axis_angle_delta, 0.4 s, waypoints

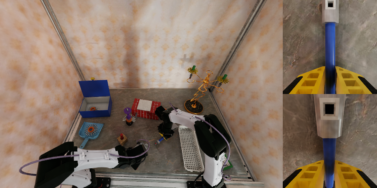R 277 -108 29, -9 3 -100, -77 -64 6, 14. L 143 74 25, 34 -20 -92, -62 -79 -6, 14. Camera -86 24 823, 69 3 -72, 4 -100 -1

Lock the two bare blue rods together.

right position: -0.3 0.2 0.0; rotation: 0.26 0.73 0.63 0.6; gripper: 0.0
left position: 0.1 -1.7 0.9; rotation: -0.29 0.07 -0.95 14.1; gripper: 0.0
